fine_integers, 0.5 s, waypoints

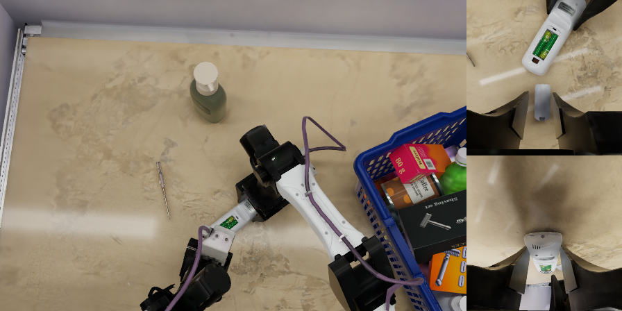R 365 14 12, -10 10 -99, -78 -63 2, 47. L 250 97 35, 69 -21 -69, -30 -95 -2, 36. Camera 147 45 1287, 25 1 -97, 4 -100 0
36520,1401,1216,-27866,13292,2145,4704,24987,9694,3472,27616,-4389,11800,3597

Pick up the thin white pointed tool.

36153,-7,-1399,-28539,13705,1986,329,31172,13689,7561,29525,-1508,7758,3574
